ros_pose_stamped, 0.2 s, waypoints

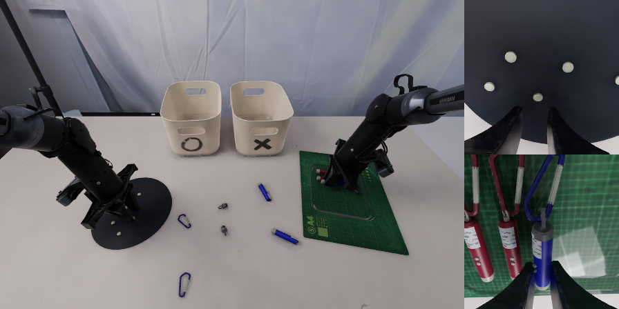R 385 -264 37, 5 24 -97, -97 22 1, 12. L 290 240 36, -6 -26 -96, 98 -22 -1, 21. Camera -9 1 493, 74 -1 -68, -1 -100 0
right_pose: {position: {x: 0.3855, y: -0.2638, z: 0.0367}, orientation: {x: -0.619, y: 0.776, z: 0.079, w: 0.092}}
right_gripper: {position: 0.0123}
left_pose: {position: {x: 0.2900, y: 0.2398, z: 0.0360}, orientation: {x: 0.773, y: 0.620, z: -0.106, w: 0.081}}
left_gripper: {position: 0.0215}

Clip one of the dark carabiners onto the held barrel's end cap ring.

right_pose: {position: {x: 0.3830, y: -0.2543, z: 0.0275}, orientation: {x: -0.617, y: 0.777, z: 0.089, w: 0.090}}
right_gripper: {position: 0.0191}
left_pose: {position: {x: 0.2905, y: 0.2397, z: 0.0359}, orientation: {x: 0.774, y: 0.618, z: -0.108, w: 0.079}}
left_gripper: {position: 0.0206}
